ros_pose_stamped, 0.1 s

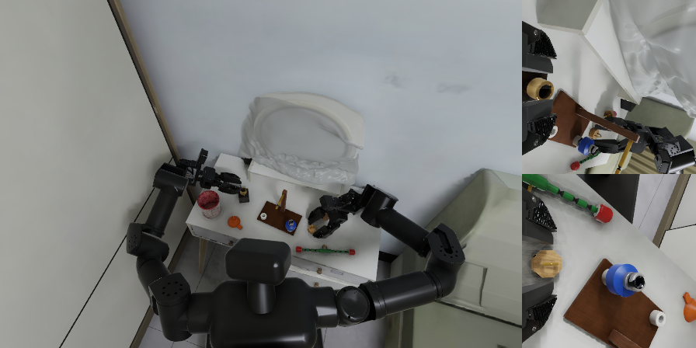R 361 -216 18, -11 60 -79, 98 18 0, 45. L 539 87 91, -9 -93 -36, -96 -2 28, 31. Camera -157 -5 1175, 57 0 -82, -3 -100 -2
right_pose: {position: {x: 0.3607, y: -0.2160, z: 0.0181}, orientation: {x: -0.604, y: -0.728, z: -0.206, w: 0.250}}
right_gripper: {position: 0.0450}
left_pose: {position: {x: 0.5390, y: 0.0873, z: 0.0912}, orientation: {x: 0.642, y: -0.519, z: 0.313, w: 0.470}}
left_gripper: {position: 0.0311}

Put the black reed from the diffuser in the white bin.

right_pose: {position: {x: 0.3616, y: -0.2243, z: 0.0437}, orientation: {x: -0.605, y: -0.728, z: -0.205, w: 0.249}}
right_gripper: {position: 0.0454}
left_pose: {position: {x: 0.5377, y: 0.0832, z: 0.0875}, orientation: {x: 0.644, y: -0.517, z: 0.310, w: 0.471}}
left_gripper: {position: 0.0000}
